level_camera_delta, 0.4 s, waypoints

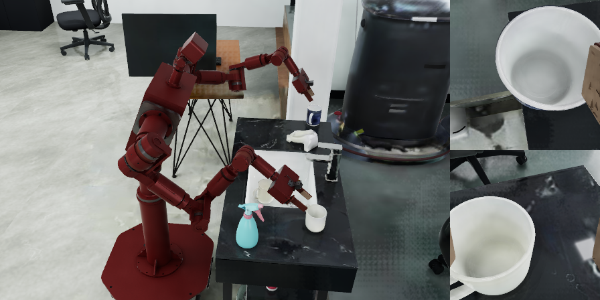R 297 1053 1201, 77 55 -33, -39 -1 -92, 60. L 452 1046 2029, 57 80 -16, -27 1 -96, 55. Base. Camera 1193, 0 56 83, 100 0 0

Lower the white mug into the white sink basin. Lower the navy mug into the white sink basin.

R515515495500500500481 L515510500500500500484 B500500500
